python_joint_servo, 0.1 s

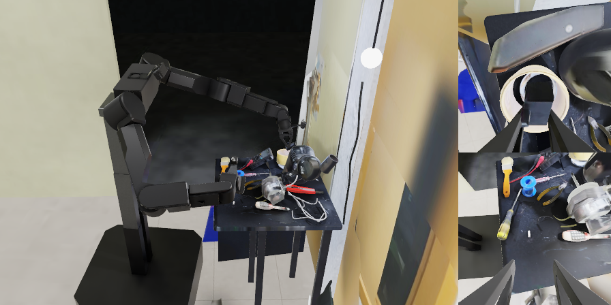R joints -38 45 34 -76 -64 73 55, 424 -223 177, 5 71 -71, 100 -7 0, 43. L joints 64 -20 -66 39 80 13 -62, 648 221 106, 24 -21 -95, 1 -98 22, 26. Camera 551 -1548 1251, -9 82 -56, 99 11 0
right.servo_j([-0.661, 0.787, 0.598, -1.326, -1.114, 1.280, 0.961])
right.gripper.move(0.043)
left.servo_j([1.122, -0.353, -1.159, 0.677, 1.394, 0.227, -1.082])
left.gripper.move(0.026)

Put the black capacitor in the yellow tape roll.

right.gripper.move(0.044)
left.servo_j([1.099, -0.330, -1.169, 0.633, 1.390, 0.207, -1.070])
left.gripper.move(0.013)
